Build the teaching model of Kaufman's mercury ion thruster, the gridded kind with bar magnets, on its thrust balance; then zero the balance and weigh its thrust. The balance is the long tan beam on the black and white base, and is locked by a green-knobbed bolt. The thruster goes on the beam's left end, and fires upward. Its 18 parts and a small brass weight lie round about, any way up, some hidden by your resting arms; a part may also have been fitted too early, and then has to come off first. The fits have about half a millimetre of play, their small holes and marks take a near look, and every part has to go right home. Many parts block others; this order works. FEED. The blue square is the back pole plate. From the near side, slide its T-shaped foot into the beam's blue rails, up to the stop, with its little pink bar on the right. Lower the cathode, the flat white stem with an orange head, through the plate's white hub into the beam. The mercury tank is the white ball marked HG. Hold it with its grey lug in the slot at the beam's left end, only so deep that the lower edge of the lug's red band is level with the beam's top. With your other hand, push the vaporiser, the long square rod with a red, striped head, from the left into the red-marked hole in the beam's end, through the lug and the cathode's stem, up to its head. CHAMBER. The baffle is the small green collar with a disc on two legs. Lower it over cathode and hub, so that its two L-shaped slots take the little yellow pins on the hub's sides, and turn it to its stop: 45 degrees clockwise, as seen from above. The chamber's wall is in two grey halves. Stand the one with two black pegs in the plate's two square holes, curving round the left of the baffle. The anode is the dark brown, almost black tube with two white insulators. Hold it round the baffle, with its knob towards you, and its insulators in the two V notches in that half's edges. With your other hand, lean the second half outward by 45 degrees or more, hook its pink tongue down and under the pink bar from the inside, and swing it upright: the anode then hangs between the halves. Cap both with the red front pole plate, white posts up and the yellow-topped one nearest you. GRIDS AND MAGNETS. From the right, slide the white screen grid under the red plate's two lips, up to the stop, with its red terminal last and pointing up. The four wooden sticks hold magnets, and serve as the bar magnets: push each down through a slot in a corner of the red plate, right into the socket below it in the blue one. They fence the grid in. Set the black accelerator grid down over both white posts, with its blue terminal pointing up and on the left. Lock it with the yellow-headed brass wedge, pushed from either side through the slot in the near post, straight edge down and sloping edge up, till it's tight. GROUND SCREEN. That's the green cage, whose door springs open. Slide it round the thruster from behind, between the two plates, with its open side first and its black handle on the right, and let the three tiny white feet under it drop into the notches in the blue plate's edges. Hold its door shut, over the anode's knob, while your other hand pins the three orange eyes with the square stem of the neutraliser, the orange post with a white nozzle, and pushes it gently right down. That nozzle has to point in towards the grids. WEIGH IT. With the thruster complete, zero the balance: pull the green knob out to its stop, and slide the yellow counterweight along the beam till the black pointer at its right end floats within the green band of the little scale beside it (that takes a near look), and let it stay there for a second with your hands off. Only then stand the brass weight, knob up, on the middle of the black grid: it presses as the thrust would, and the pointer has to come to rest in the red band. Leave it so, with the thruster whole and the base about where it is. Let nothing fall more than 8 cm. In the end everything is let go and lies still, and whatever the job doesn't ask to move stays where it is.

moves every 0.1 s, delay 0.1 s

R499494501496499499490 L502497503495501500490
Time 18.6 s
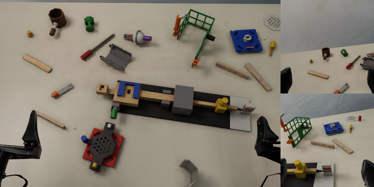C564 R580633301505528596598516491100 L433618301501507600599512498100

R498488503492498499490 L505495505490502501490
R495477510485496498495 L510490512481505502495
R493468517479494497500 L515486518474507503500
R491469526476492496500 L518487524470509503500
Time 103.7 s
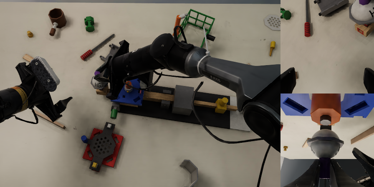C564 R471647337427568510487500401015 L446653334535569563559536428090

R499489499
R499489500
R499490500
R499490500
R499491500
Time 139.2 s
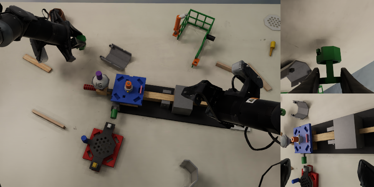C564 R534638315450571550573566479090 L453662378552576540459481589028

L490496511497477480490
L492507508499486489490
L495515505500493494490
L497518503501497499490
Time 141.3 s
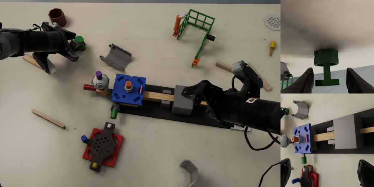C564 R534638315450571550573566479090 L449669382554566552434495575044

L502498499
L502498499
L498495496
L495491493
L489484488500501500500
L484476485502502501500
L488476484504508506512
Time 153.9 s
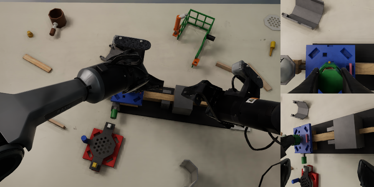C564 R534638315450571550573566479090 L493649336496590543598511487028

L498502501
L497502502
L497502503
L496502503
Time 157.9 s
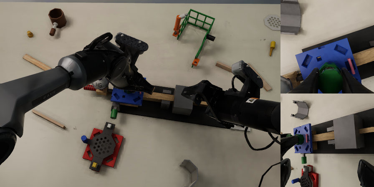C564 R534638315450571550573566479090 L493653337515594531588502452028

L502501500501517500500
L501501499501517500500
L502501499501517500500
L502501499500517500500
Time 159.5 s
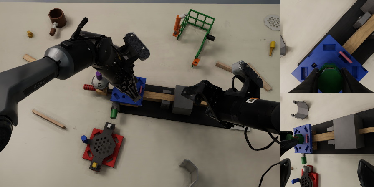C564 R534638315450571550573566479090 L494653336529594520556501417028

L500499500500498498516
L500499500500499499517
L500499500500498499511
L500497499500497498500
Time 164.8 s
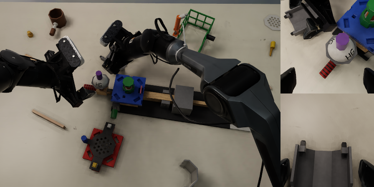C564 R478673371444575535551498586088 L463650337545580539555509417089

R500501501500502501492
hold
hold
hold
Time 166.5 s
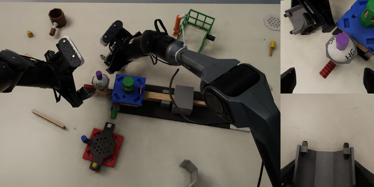C564 R478673371444575536553499585065 L463650337545580539555509417089

R501459496494506505490
R500456494490512509490
R501461490482521513490
R502466486476526516490
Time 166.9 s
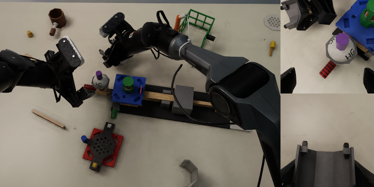C564 R478663369444575535561509579065 L463650337545580539555509417089

R504472482472530518490
R505474480470531519490
R504474480468532519490
R504473480468532519490
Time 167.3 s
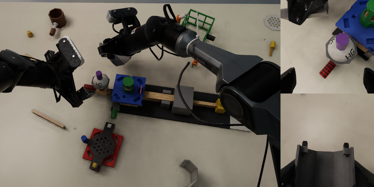C564 R479656363442575532579541546065 L463650337545580539555509417089

R505472480468533519490
R506473480467533519490
R506473480467532518490
R506473479466531518490
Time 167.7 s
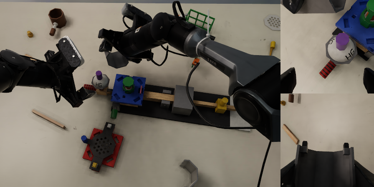C564 R479648356440575527577564495065 L463650337545580539555509417089

R507473478466531518490
R507474478465531517490
R506475477465531517490
R506475477464530516490
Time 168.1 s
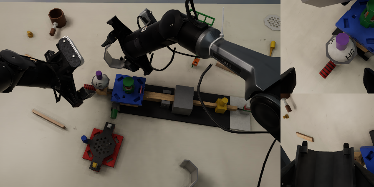C564 R481641349436574522554563444065 L463650337545580539555509417089

R506476476464530516490
R507475476463529516490
R507477476463529515490
R507478476463528515490
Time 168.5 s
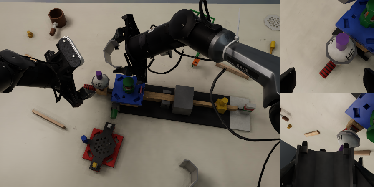C564 R482634343432571516519539410065 L463650337546580539555509417089

R505492479468523513490
R503505482473518511490
R503525488483511507490
R503537494491506504490
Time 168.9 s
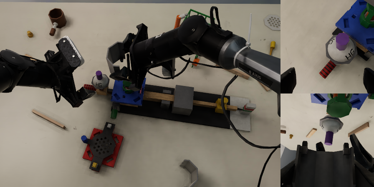C564 R483634336427568510491506401065 L463650337546580539555509417089

R504539499497503502490
R505539501
R505529502
R505520502
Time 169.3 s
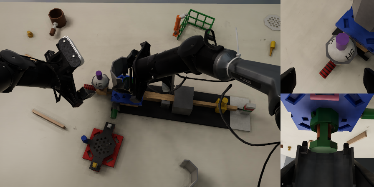C564 R485646335427567510487500401065 L463650337546580539555509417089

R503509502
R502503501
hold
hold
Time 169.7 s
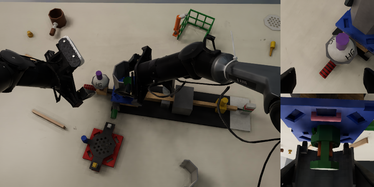C564 R485650335426567511486501401065 L463650337546580539555509417089

hold
hold
hold
hold
hold
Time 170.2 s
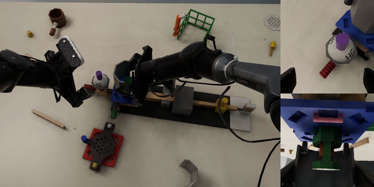C564 R486650335426567511486501401065 L463650337546580539555509417089

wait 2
R500500498499498501490
R501500497499496503490
R501501498499497502490
R500502499
R499503499
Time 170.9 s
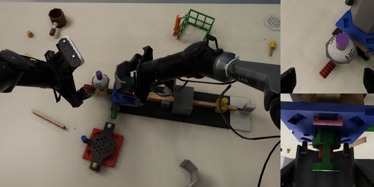C564 R486650335425566509489500401065 L463650337546580539555509417089

R499504499
R499503499
R499502499
hold
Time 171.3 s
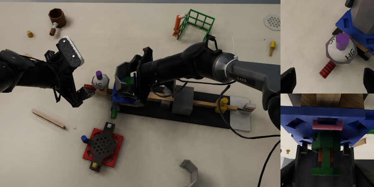C564 R486651335425565508489500401065 L463650337546580539555509417089

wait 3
R500501499
R500503500
R500505500
R500506500
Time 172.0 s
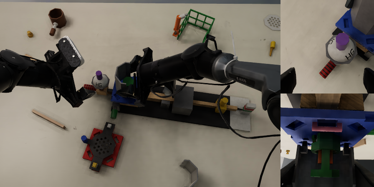C564 R486652335425565508489500401065 L463650337546580539555509417089

R500506500
R500504500
R500502500
hold
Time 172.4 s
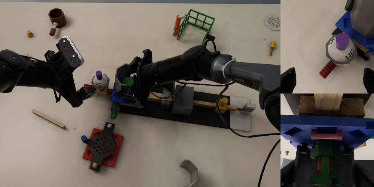C564 R486653335425565508489500401065 L463650337546580539555509417089

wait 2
R500502500
R499503500
R499505500500500499490
R500505500501500498490
R500503501
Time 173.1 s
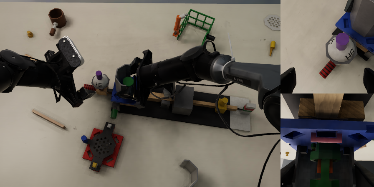C564 R486654335425565508489499401065 L463650337546580539555509417089

R500503501
R500502501
R500502501
R500503501
R500502501
hold
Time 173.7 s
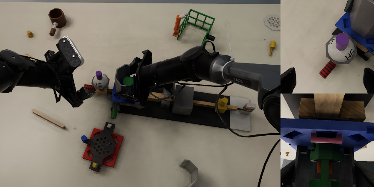C564 R486654335425566508489500401065 L463650337546580539555509417089

hold
R501500501
R501499501500500500490
R500499501500500501517
R501499501500500501517
R501499501500500500513
R501497500
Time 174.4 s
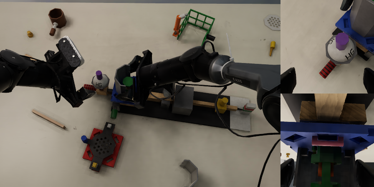C564 R486655335426566509488500401080 L463650337546580539555509417089

R500496500
R500496500
R504493499 L498493501500499501460
R509490498 L496486503500498501460
R517483496 L483490513500491505467
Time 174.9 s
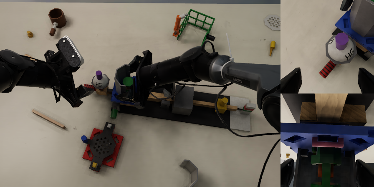C564 R487655335426567509489500401081 L463649337545580539555509417065

R524477495 L471496523500485508486
R526477495507495499509 L453510535502476512495
R526479495513490498509 L441520544504471514500
R523484495522482495505 L434526550508468513500
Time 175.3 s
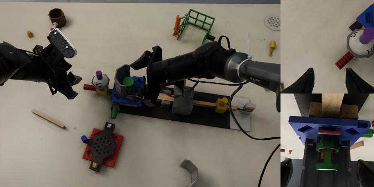C564 R494649335426567510491504401087 L454650342531584544567513427042

R521488496529476493500 L432526553512467513500
R519491496534472491500 L434518558519469509500
R519492497536470491500 L437510562525470507500
R519492496536469490500 L449506555525477504500
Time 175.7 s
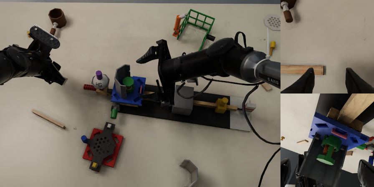C564 R500646334428568512517534408090 L432659357502581559585530457042

R513494497525478493500 L469502541521485498500
R513494497525478493500 L479503540522490494500
R514494496528476492500 L489503541524494487500
R517493496533471490500 L494502543528495482500
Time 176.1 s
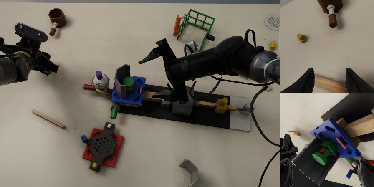C564 R505645334430570515543558431090 L420662370488566574591536482042

R519493496535469489500 L507500537528500475500
R519493495535468489500 L518499531527505471500
R519494495534468489500 L522498521521507473500
R518494495533469489500 L522497514516508476500
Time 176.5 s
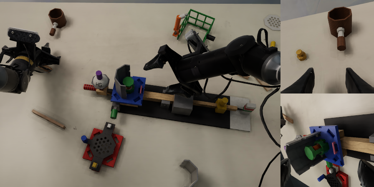C564 R511644333431571518566571474090 L420665380500546589598516492042

R514495495527475491500 L516495509510506485500
R511496495521480493500 L509494506506504492500
R507496496512488496500 L505494505504502497500
R504497498506493498500 L503495504503502499500
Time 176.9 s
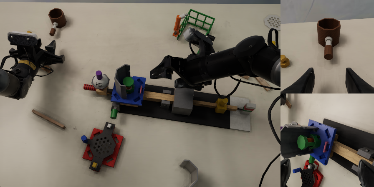C564 R516643332433571520574566513090 L424666381510537592599501488042

R502497498503497500500 L503496504503501499500
R502497498 L503496504503501499500
R502497499 L502497503503501499500
R501496499 L501498502
